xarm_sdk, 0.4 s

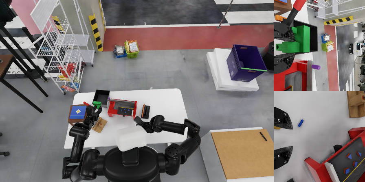R 373 -31 43, 34 46 -82, 81 -59 0, 43. L 529 299 190, 87 -17 -47, -19 -98 0, 26. Camera -113 -26 1424, 55 -2 -84, -4 -100 0
right.set_servo_cartesian([373.4, -31.3, 43.0, 179.8, -34.7, 53.9])
right.set_gripper_position(393)
left.set_servo_cartesian([529.3, 299.0, 190.4, 179.9, -62.2, -10.7])
left.set_gripper_position(239)

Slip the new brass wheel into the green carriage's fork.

right.set_servo_cartesian([325.5, -33.8, 42.5, 179.6, -34.7, 56.8])
right.set_gripper_position(406)
left.set_servo_cartesian([529.3, 299.0, 190.3, 180.0, -62.3, -10.8])
left.set_gripper_position(142)
